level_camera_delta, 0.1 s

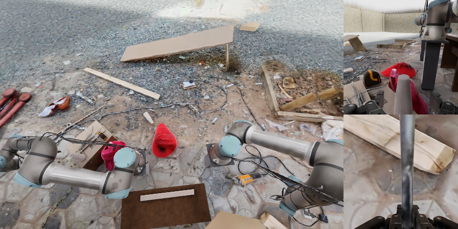R 793 1248 -90, -5 98 -18, -97 -1 23, 18. L -851 1086 222, 93 28 25, 27 -3 -96, 74. Camera 1471, -2 89 46, 100 2 0

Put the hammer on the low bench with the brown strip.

R443402516503504501482 L500500500500500500501
